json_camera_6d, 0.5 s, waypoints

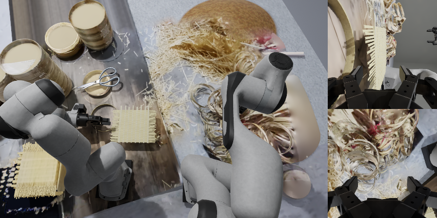R 338 -33 895, 1 33 95, -43 86 -29, 85. L -312 71 1138, 98 8 16, 18 -30 -94, 64. Camera 1541, 0 -32 -95
{"right": {"position": [0.338, -0.033, 0.895], "rotation": [0.903, 0.404, -0.146, -0.429, 0.855, -0.291], "gripper": 0.085}, "left": {"position": [-0.312, 0.071, 1.138], "rotation": [0.028, -0.949, 0.314, 0.177, -0.305, -0.936], "gripper": 0.064}}

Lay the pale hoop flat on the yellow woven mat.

{"right": {"position": [0.337, -0.032, 0.895], "rotation": [0.903, 0.404, -0.145, -0.429, 0.855, -0.290], "gripper": 0.085}, "left": {"position": [-0.356, 0.053, 1.123], "rotation": [0.086, -0.953, 0.289, 0.433, -0.226, -0.873], "gripper": 0.064}}
